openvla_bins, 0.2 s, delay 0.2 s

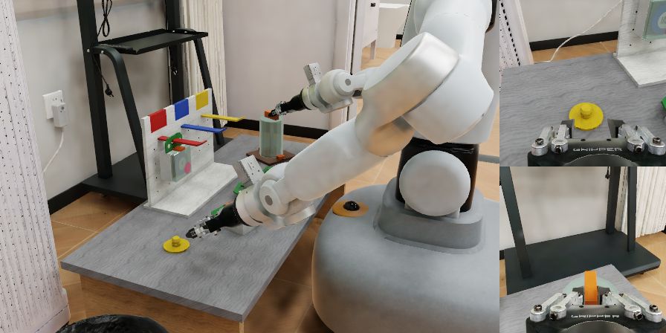R 73 -169 1606, -56 17 81, 77 -26 59, 16. L -118 140 1091, -63 32 70, 64 -30 71, 44. Camera 877, 0 -92 -38

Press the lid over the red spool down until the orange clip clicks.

128 128 128 128 142 134 5 128 128 128 128 128 128 110
